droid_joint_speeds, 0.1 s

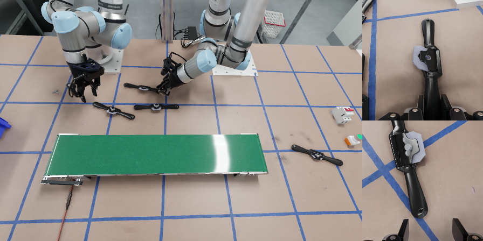R joints 68 -112 160 -155 -86 -78, 315 -336 54, 28 -6 -96, 79 -55 27, 55. L joints -109 -108 -147 -7 48 79, 235 -39 18, -14 -65 -75, -98 21 0, 25. Camera 808 13 706, -50 7 -86, 3 100 6

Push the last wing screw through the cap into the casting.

[-0.61, -0.10, -0.11, 0.52, 0.02, -1.36, 0.37, 0.00, 0.00, 0.00, 0.00, 0.00, 0.00, 1.00]
